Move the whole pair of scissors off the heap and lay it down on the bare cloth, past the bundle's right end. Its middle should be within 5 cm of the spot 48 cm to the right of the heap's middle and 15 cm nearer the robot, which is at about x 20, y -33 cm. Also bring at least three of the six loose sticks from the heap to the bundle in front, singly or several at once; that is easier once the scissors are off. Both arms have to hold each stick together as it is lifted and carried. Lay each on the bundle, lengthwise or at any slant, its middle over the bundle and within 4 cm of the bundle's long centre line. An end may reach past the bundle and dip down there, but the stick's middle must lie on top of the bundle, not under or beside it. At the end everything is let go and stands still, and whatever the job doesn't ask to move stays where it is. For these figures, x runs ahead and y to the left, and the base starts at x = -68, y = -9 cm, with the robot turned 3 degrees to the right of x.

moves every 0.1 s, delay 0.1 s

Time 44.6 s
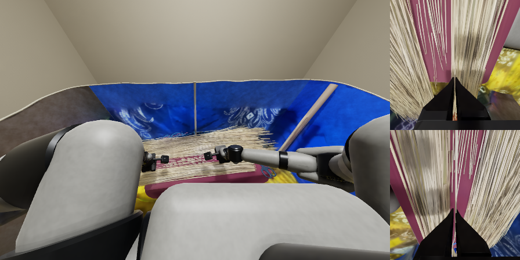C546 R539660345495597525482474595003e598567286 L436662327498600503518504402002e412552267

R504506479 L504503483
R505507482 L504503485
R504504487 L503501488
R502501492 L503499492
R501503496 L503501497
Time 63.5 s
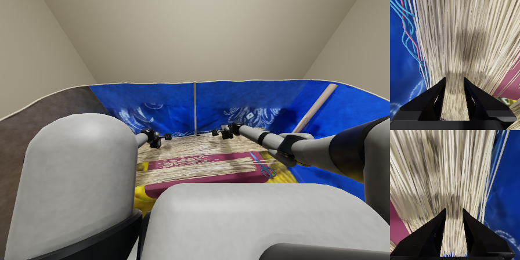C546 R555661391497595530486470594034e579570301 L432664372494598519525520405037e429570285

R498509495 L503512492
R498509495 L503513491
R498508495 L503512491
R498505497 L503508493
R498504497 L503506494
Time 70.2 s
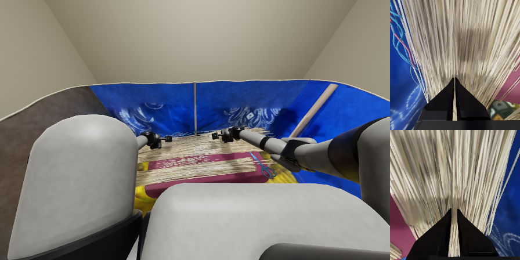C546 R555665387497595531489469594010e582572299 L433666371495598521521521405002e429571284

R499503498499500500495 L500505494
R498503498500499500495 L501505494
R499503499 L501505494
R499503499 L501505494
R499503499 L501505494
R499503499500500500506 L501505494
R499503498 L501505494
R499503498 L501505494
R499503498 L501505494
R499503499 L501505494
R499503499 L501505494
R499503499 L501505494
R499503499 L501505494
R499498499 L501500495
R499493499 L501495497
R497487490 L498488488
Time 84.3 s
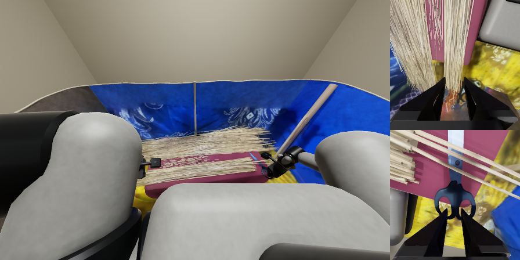C546 R619672323499600499590502544027e617562266 L434636310495598519523519405038e410521254

R500498504
R500499502
R500494501
R500489501
R501477499
R503468497
R506458493500500498506
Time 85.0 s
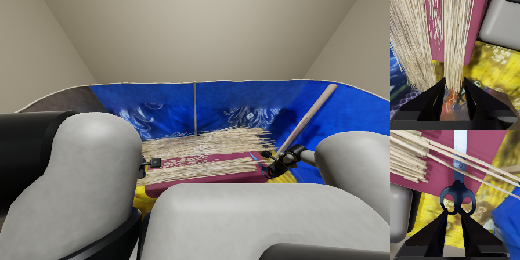C546 R617668323497600499590503544026e618559265 L434636310495598519523519405038e410521254

R507454488499500498506
R507452484499500498509
R507451485500500498506
R507462490500500498506
R506472494
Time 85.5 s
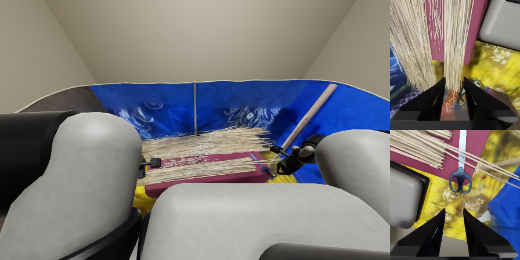C546 R617647317498600499590503544037e622536262 L434636310495598519523519405038e410521254

R503487497
R498496498
hold
hold
hold
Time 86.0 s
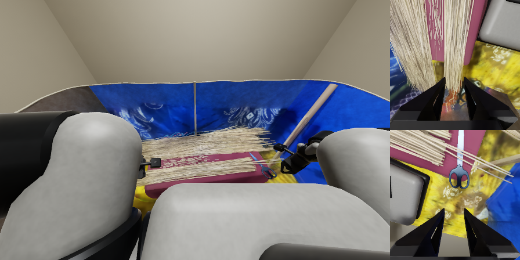C546 R619640316499600499590501544039e622529261 L434636310495598519523519405038e410521254

hold
hold
hold
hold
hold
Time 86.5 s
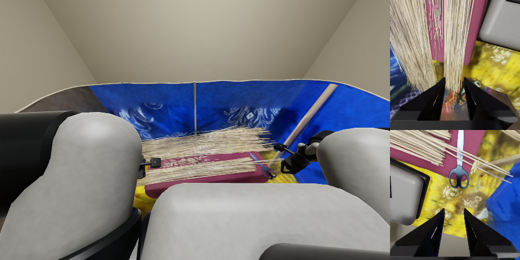C546 R619640316499600499590501544039e622529261 L434636310495598519523519405038e410521254

hold
hold
hold
hold
hold
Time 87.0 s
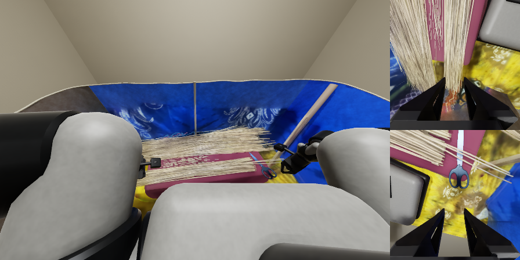C546 R619640316499600499590501544039e622529261 L434636310495598519523519405038e410521254

done
